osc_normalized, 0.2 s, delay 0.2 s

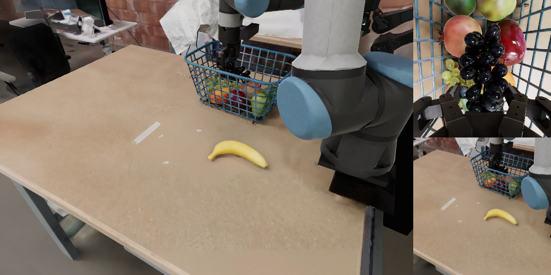R 433 -214 120, 1 -1 -100, 0 100 -1, 60. Camera 74 559 511, 39 -67 -63, -87 -49 -1

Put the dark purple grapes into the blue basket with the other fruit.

[0.001, -0.001, -0.001, 0.000, 0.000, 0.000, 0.52]
